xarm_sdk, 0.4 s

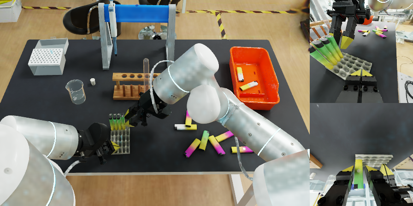R 644 98 49, -3 65 -76, -100 -5 -1, 30. L 550 138 20, 31 -64 -71, -90 -43 -1, 0. Camera 66 24 859, 63 -2 -78, -2 -100 1
right.set_servo_cartesian([644.5, 98.4, 49.5, -179.5, 40.5, -86.6])
right.set_gripper_position(300)
left.set_servo_cartesian([549.7, 138.3, 20.4, -179.1, -45.1, -65.5])
left.set_gripper_position(0)

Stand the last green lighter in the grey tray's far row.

right.set_servo_cartesian([647.5, 83.5, 73.5, -179.4, 40.6, -86.8])
right.set_gripper_position(305)
left.set_servo_cartesian([549.7, 138.3, 20.5, -179.3, -45.1, -65.3])
